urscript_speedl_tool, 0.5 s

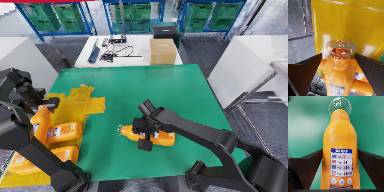R -13 591 197, -42 91 6, 14 0 99, 79. L -542 542 290, -16 98 -13, 96 19 21, 86. Camera 641, 0 80 59, 100 0 0

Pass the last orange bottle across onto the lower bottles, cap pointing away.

speedl(in_tool([0.018, 0.001, -0.034, 0.00, 0.00, 0.00]), a=5) # right
rq_move(142) # right
speedl(in_tool([-0.003, -0.012, -0.060, 0.00, 0.00, 0.00]), a=5) # left
rq_move(2) # left
